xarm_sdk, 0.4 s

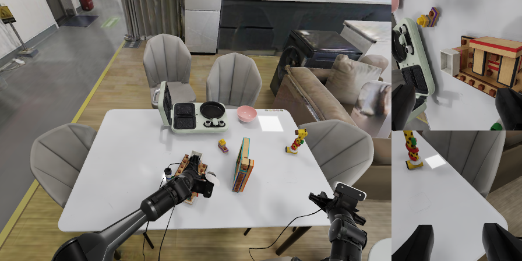R 201 -429 227, 67 -49 -56, -58 -82 3, 43. L 310 59 234, 66 -24 -71, -65 29 -71, 72. Camera -74 79 875, 69 -4 -73, -3 -100 2
right.set_servo_cartesian([201.2, -428.8, 227.1, 177.1, -55.7, -32.8])
right.set_gripper_position(434)
left.set_servo_cartesian([310.3, 59.1, 233.7, -135.1, 1.9, -112.1])
left.set_gripper_position(729)

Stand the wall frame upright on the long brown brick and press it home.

right.set_servo_cartesian([203.0, -430.1, 226.9, 177.0, -55.4, -32.9])
right.set_gripper_position(438)
left.set_servo_cartesian([310.8, 24.4, 225.9, -137.0, 18.9, -125.9])
left.set_gripper_position(730)
